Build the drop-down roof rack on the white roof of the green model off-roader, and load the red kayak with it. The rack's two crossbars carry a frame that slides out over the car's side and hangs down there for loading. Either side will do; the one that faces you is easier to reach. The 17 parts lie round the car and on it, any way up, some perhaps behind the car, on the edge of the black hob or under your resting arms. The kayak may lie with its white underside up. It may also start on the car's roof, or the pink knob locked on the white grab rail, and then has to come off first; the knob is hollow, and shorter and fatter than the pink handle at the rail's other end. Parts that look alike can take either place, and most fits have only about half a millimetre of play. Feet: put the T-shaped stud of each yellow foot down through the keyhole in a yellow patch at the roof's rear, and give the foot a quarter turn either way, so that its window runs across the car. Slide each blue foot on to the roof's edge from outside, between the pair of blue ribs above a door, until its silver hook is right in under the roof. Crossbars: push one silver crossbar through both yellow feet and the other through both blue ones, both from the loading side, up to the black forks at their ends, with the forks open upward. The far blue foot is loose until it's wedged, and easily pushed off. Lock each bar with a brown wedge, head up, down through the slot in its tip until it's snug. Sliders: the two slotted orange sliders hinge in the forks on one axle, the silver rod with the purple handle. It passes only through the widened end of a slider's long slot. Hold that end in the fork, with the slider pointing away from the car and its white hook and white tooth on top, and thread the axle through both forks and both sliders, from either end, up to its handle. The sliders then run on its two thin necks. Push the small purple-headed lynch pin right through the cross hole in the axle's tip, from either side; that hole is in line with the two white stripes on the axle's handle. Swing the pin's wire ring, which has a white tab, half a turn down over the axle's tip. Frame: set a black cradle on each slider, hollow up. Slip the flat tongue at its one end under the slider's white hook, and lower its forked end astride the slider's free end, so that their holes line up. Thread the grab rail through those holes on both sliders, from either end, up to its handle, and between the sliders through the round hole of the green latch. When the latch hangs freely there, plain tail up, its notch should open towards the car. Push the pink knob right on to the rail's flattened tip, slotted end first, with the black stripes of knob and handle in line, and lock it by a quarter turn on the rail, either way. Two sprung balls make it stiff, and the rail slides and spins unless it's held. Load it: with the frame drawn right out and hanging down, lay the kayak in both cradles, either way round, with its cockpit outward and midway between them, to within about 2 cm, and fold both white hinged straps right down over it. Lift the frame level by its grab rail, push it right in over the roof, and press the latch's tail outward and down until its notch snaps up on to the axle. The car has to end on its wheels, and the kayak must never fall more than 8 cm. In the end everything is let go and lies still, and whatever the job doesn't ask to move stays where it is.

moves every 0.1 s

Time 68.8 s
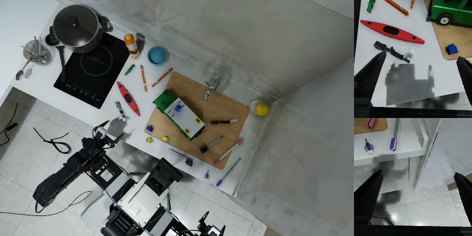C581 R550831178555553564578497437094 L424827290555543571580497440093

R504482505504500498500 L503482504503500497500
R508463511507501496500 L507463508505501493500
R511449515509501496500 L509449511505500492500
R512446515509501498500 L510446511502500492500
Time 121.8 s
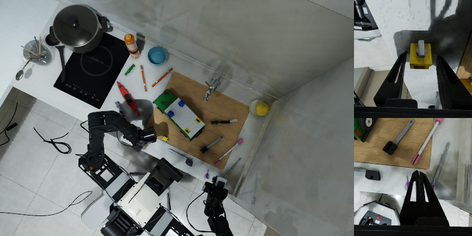C581 R550818229525570566593500464000 L457864270511599492559500581038

hold
hold
hold
hold
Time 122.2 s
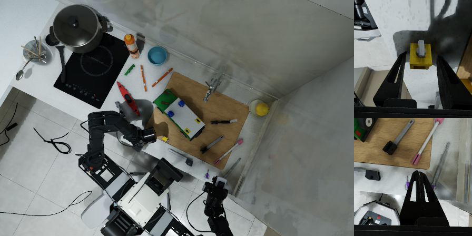C581 R550818229525570566593500464000 L457864270511599492559500581038

hold
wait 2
R488505505498505505540 L499489501
R476510510497510511540 L499478502
R470513514496508511530 L500469511501499498500
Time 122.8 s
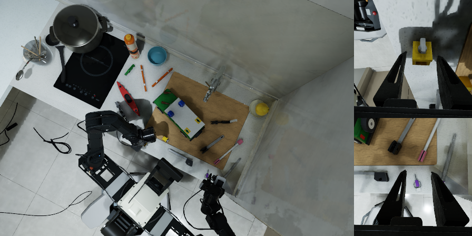C581 R545819230525574563588510454035 L456860271509599492560501580038

R473513512495507509510 L500465520503499497500
R478511510496506507500 L499469521503499498500
R480510509496506507500 L495475525505499498500
R480510509496507508500 L490480530507499498500
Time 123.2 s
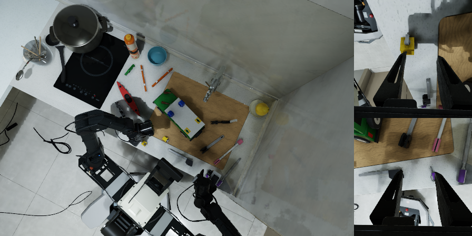C581 R537823234522579557580519443040 L454850279511599496560497580038

R479510510496507507500 L488481533508498498500
R479510510496507507500 L485480532508498498500
R478510509496506508500 L483480530509498498500
R478510509496506508500 L481479529510497498500
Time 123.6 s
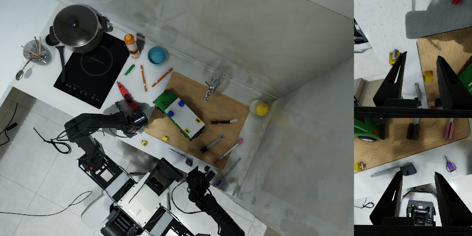C581 R530826237519584551570525433040 L448844292511599508560487579038

R478510509496507508500 L479478527510498497500
R478511509496507508500 L478478526510498497500
R478511509497506508500 L477478526510497498500
R478510509497507508500 L475478524510497498500
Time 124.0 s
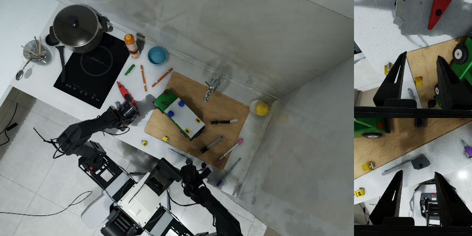C581 R523829240515587546559530425040 L441838300514597518560477577038

R478510509496507508500 L474477524511497498500
R478510509496507508500 L473476523512497499500
R478511509496507508500 L472476521512497499500
R478511509496507508500 L470477520512497499500
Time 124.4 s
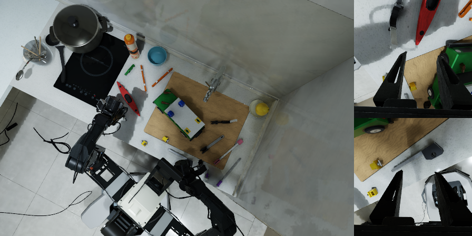C581 R515832244508591541543534416040 L430829310518593532560464571038

R478510509497507508500 L468478519512495500500
R478510508497507508500 L466479515511494501500
R478510508496507508500 L465479513510495501500
R479511508496507508500 L463481512509493501500
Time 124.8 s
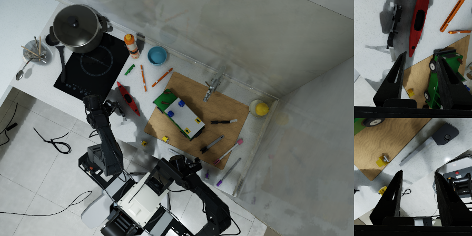C581 R507836247501593537529535411040 L419820315519587546561453564038

R477511509497508508500 L461483506508492500500
R476512509496509509500 L461485499507493499500
R478510508497507508500 L466488498505491497500
R477512509497508509500 L479494499501492496500
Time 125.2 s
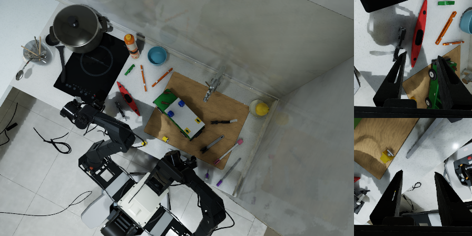C581 R500839250495594534514534407040 L407815315516582555561448560038

R472513511496511511500 L491498500499495496500
R469514513495512512500
R468515513495511512500
R469516512496511512500
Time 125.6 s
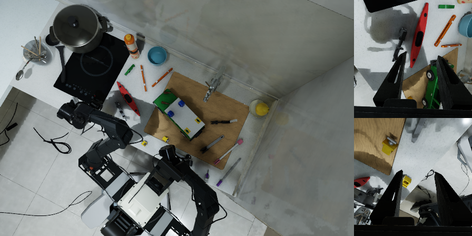C581 R488843255483594530489529405040 L405815315516582555557447563038

R470516512496512512500
R470516512496512512500
R470516513496512512500
R469516512495512513500
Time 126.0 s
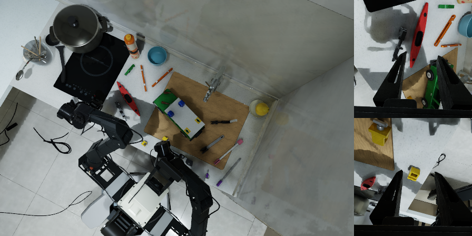C581 R476848260471591529466519408040 L405815315516582555557446563038

R470515511496511512500
R481511507498506507500
R483510506498506506500
R482508507497508507500
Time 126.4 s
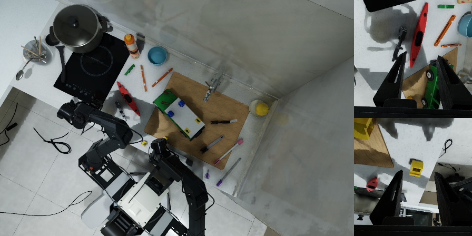C581 R469851264464588530453511412040 L405815315516582555557446563038

R482508507498506507500
R485508504498504505500
R488506503498504504500
R489505503499503504500
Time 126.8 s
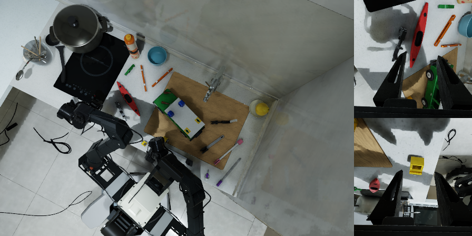C581 R464853266460586531446505416040 L405815315516582555557446563038

R490504503499502504500
R491504503499503503500
R492504503499503503500
R491505502499502503500
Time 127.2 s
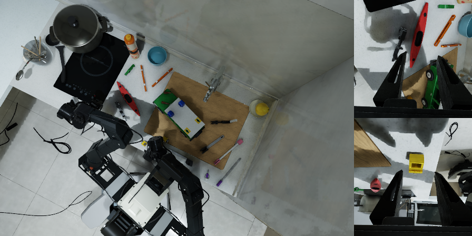C581 R462854267458585531443502418040 L405815315516582555557446563038

R492504502499502503500
R494503501
R497502500
R498501500
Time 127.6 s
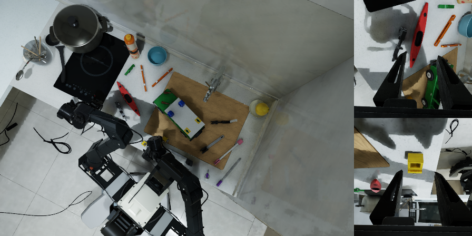C581 R460855267457584532442500419040 L405815315516582555557446563038

R498500500
R498501500
R498501500
R498501499
hold
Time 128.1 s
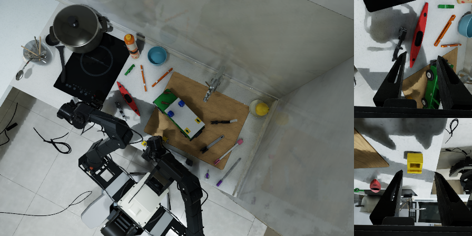C581 R460855267456584532442500419040 L405815315516582555557446563038

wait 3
R500507504
R499513508500501499500
R500516509
R501512505
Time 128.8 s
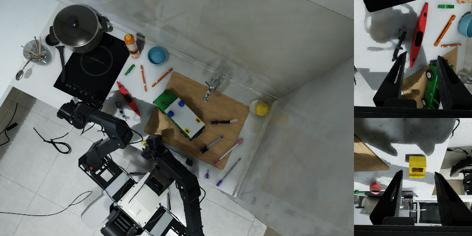C581 R459858269457584532441500419040 L405815315516582555557446563038

R501510504
R499508504
R499509505
R499509504
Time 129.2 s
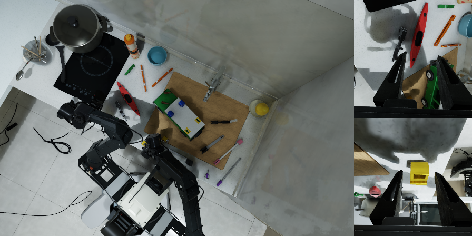C581 R458861271457584532441500419040 L405815315516582555557446563038

R500506503
R500506502
R499506503
R499506503
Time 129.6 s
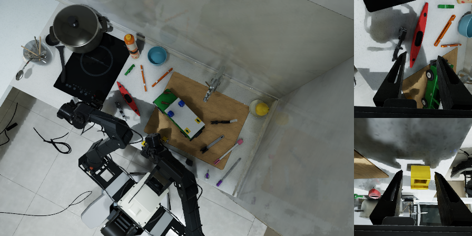C581 R457863272457584532441500419040 L405815315516582555557446563038

R501504502500500500460
R502503501500500500460
R502502501500501499475
R503501501501501499477
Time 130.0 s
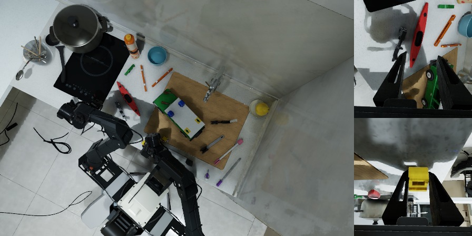C581 R457863272457584532441500419024 L405815315516582555557446563038

R502501500500500499477
R502501500500500499477
R502501500
R502501500
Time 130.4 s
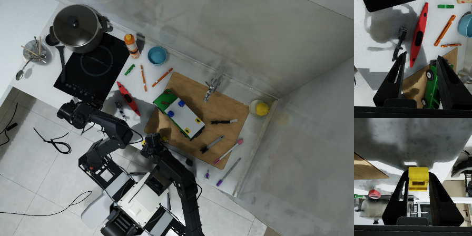C581 R457863272457584532441500419024 L405815315516582555557446563038

hold
R502500501
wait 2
R501488500
R502475499
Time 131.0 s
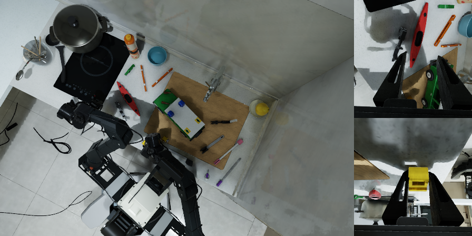C581 R458863271459586531441501419024 L405815315516582555557446563038

R505465503505495497490
R506457510511490495490
R509463513512490494490
R510471513512489493490
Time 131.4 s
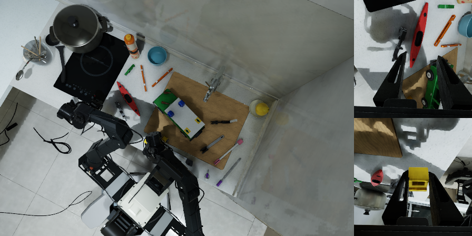C581 R462851275463585537453517413024 L405815315516582555557446563038

R512479513512489492490
R513482514511490493490
R513484513511490493490
R514484512511490492490
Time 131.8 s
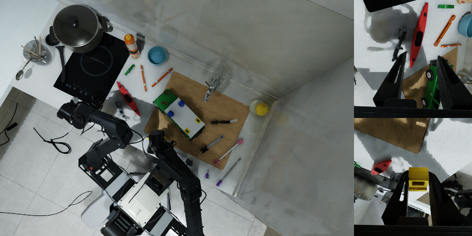C581 R467846279467584544472536411024 L405815315516582555557446563038

R513484511512489492490
R513485511512489492490
R514486510511489492490
R514486510511489492490
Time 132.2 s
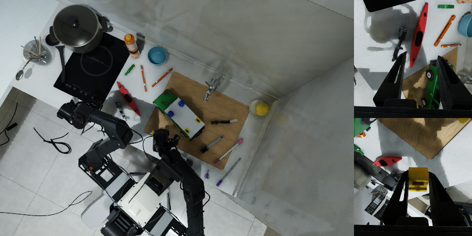C581 R473841284470580552494553415024 L405815315516582555557446563038

R514486511511490492490
R514486510511490493490
R514487509511489493490
R515487509511489492490
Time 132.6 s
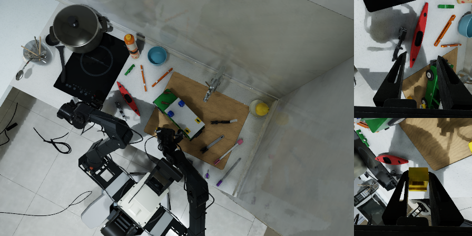C581 R479838288472576559515564425024 L405815315516582555557446563038

R515486509512489493490
R514487509512488493490
R515487508511489492490
R515487508511489493490
